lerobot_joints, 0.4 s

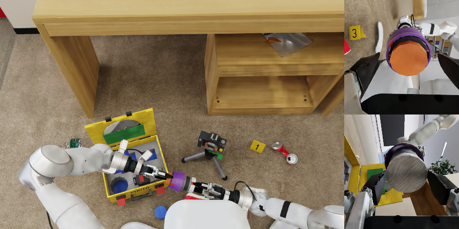R joints -23 40 -67 82 -59 18 65, 319 -16 337, 22 95 23, 1 -23 97, 62. L joints 147 48 -58 -80 -122 21 69, 345 74 357, -28 -93 -23, -21 -17 96, 92. Camera -8 50 1581, 47 1 -88, 0 -100 -1
{"right_j1.pos": -23.3, "right_j2.pos": 39.6, "right_j3.pos": -66.9, "right_j4.pos": 81.9, "right_j5.pos": -59.2, "right_j6.pos": 17.7, "right_j7.pos": 64.7, "right_grip.pos": 64, "left_j1.pos": 147.1, "left_j2.pos": 48.3, "left_j3.pos": -57.9, "left_j4.pos": -79.9, "left_j5.pos": -122.0, "left_j6.pos": 21.3, "left_j7.pos": 68.7, "left_grip.pos": 93}

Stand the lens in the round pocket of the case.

{"right_j1.pos": -23.3, "right_j2.pos": 39.6, "right_j3.pos": -66.9, "right_j4.pos": 81.9, "right_j5.pos": -59.2, "right_j6.pos": 17.7, "right_j7.pos": 64.7, "right_grip.pos": 40, "left_j1.pos": 147.5, "left_j2.pos": 48.7, "left_j3.pos": -58.2, "left_j4.pos": -80.4, "left_j5.pos": -122.4, "left_j6.pos": 20.8, "left_j7.pos": 68.0, "left_grip.pos": 52}
